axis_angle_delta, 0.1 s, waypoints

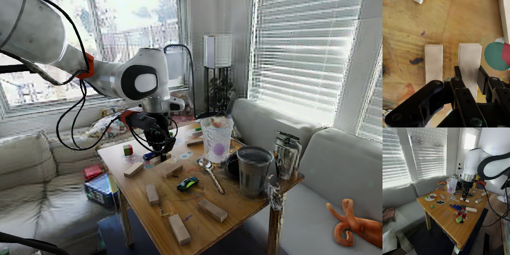R 480 85 47, -3 0 -100, -8 100 0, 25. Camera 127 -451 416, 63 67 -39, 72 -70 -4

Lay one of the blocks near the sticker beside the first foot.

position: 1.0 0.2 -1.9; rotation: 0.16 -0.79 -0.59 1.6; gripper: 0.0
